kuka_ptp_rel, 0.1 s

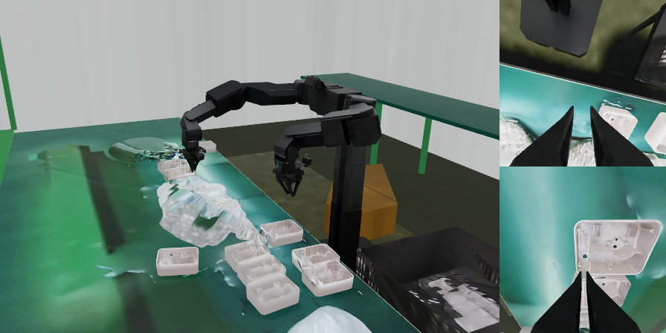R joints -89 13 114 -37 -61 70 40, 583 -153 71, 1 -1 -100, 99 14 1, 6. L joints 99 -60 -113 117 -53 -67 57, 331 306 110, -17 -4 -99, -27 96 0, 25. Camera 998 1680 765, -33 -88 -34, -94 35 0

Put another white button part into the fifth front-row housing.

R: PTP_REL {A1 0.27, A2 0.03, A3 -0.07, A4 0.00, A5 0.49, A6 -0.13, A7 -0.23}
R: GRIP(0.0)
L: GRIP(25.9)
